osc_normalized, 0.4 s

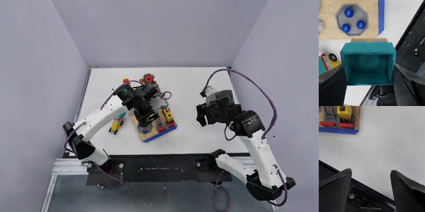R 175 -210 278, 61 34 -72, 49 -87 0, 56. L 183 78 220, 11 -30 -95, -91 -41 2, 63. Camera -173 14 950, 51 -2 -86, -1 -100 1

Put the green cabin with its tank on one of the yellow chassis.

[0.000, 0.000, 0.000, 0.000, 0.000, 0.000, -0.24, 0.084, -0.306, -0.042, 0.007, 0.011, -0.009, -0.11]
